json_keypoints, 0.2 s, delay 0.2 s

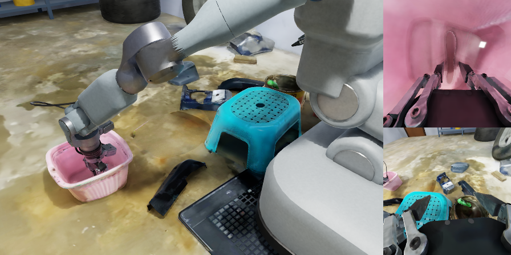R 300 -315 389, 78 25 -57, 29 -96 -2, 101. L 478 526 21, 7 -4 -100, -98 -18 -7, 36. Camera -265 746 778, 61 -54 -59, -66 -75 0
{"right": {"points": [206.0, -345.1, 457.0, 282.1, -256.6, 390.1, 317.6, -372.6, 387.2]}, "left": {"points": [468.9, 531.1, 140.9, 450.1, 521.0, 19.5, 505.5, 531.1, 23.2]}}

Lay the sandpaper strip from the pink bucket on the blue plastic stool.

{"left": {"points": [471.3, 527.6, 141.1, 455.4, 518.4, 19.9, 504.9, 526.6, 23.2]}}
